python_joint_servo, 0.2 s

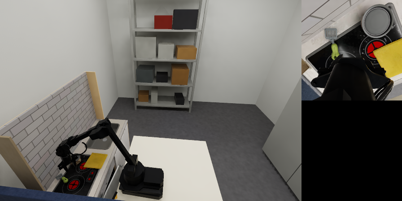R joints 0 24 8 1 54 29, 365 0 72, 3 1 -100, -51 -86 -2, 37. Camera -149 466 806, 11 -86 -50, -99 -13 0
arm.servo_j([-0.003, 0.411, 0.143, 0.024, 0.945, 0.513])
arm.gripper.move(0.037)

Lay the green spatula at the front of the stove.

arm.servo_j([0.054, 0.495, 0.041, 0.012, 0.978, 0.579])
arm.gripper.move(0.036)
